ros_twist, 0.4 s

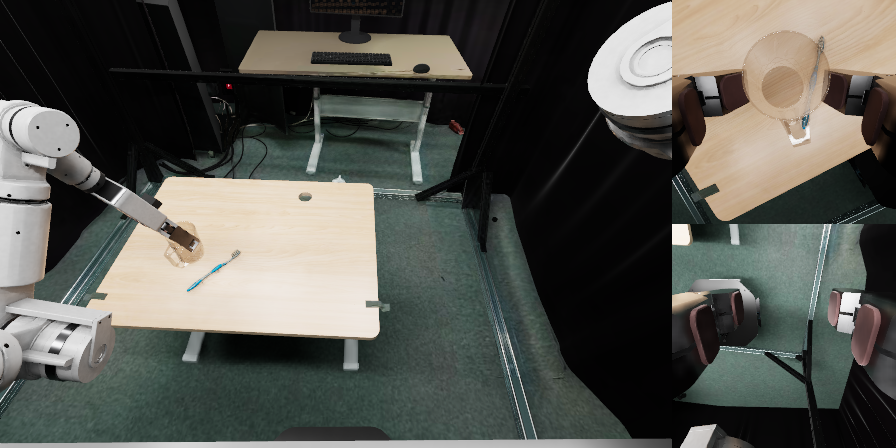R 253 -506 455, 0 2 -100, -2 -100 -2, 101. L 612 405 127, 28 -18 -95, -54 -84 0, 62. Base. Camera 63 -2 802, 67 -1 -74, -1 -100 1

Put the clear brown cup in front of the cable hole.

right_twist: {linear: {x: 0.000, y: 0.000, z: 0.001}, angular: {x: 0.00, y: 0.00, z: 0.00}}
right_gripper: {position: 0.101}
left_twist: {linear: {x: 0.135, y: -0.230, z: -0.003}, angular: {x: 0.00, y: -0.01, z: 0.27}}
left_gripper: {position: 0.040}
cmd_vel: {linear: {x: 0.000, y: 0.000}, angular: {z: -0.003}}
